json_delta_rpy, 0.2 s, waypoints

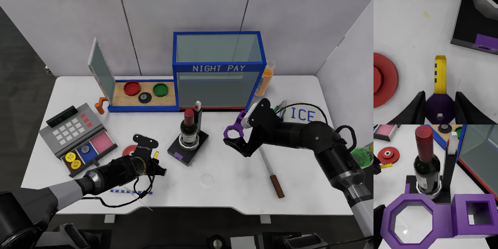R 290 -134 278, 41 64 -65, 83 -55 -1, 88. L 254 126 83, 40 -16 -90, -34 -94 2, 27. Camera -4 -9 855, 47 2 -88, 2 -100 -1

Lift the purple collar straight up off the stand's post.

{"right": {"position": {"x": 0.2, "y": 0.0, "z": 0.0}, "grip": 0.81}, "left": {"position": {"x": 22.0, "y": 73.3, "z": 8.3}, "rotation": {"roll": 1.5, "pitch": 2.3, "yaw": 20.5}, "grip": 0.16}}
